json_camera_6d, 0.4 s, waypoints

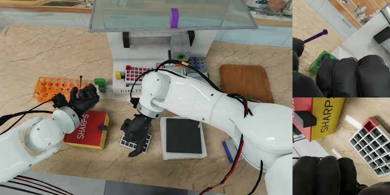R -63 139 722, -35 23 91, 40 -84 37, 89, tips -67 -86 183, -53 -211 202, -24 -119 108, -11 -113 98, 0 -120 88. L -235 -41 726, -42 -73 54, 89 -22 40, 37, tips -48 129 201, -38 170 196, -32 128 106, -16 126 95, -5 130 83. Camera 777, 1 -41 -91
{"right": {"position": [-0.063, 0.139, 0.722], "rotation": [-0.846, -0.495, -0.198, 0.405, -0.838, 0.365], "gripper": 0.089, "thumb": [-0.067, -0.086, 0.183], "index": [-0.053, -0.211, 0.202], "middle": [-0.024, -0.119, 0.108], "ring": [-0.011, -0.113, 0.098], "little": [0.000, -0.120, 0.088]}, "left": {"position": [-0.235, -0.041, 0.726], "rotation": [0.174, -0.646, -0.744, 0.892, -0.217, 0.397], "gripper": 0.037, "thumb": [-0.048, 0.129, 0.201], "index": [-0.038, 0.170, 0.196], "middle": [-0.032, 0.128, 0.106], "ring": [-0.016, 0.126, 0.095], "little": [-0.005, 0.130, 0.083]}}

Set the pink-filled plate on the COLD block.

{"right": {"position": [-0.065, 0.114, 0.733], "rotation": [-0.742, -0.661, -0.109, 0.587, -0.720, 0.369], "gripper": 0.091, "thumb": [-0.066, -0.086, 0.183], "index": [-0.053, -0.211, 0.202], "middle": [-0.024, -0.119, 0.108], "ring": [-0.011, -0.113, 0.098], "little": [0.000, -0.120, 0.088]}, "left": {"position": [-0.235, -0.041, 0.726], "rotation": [0.173, -0.645, -0.744, 0.892, -0.218, 0.396], "gripper": 0.036, "thumb": [-0.048, 0.129, 0.201], "index": [-0.038, 0.170, 0.196], "middle": [-0.032, 0.128, 0.106], "ring": [-0.016, 0.126, 0.095], "little": [-0.005, 0.130, 0.083]}}
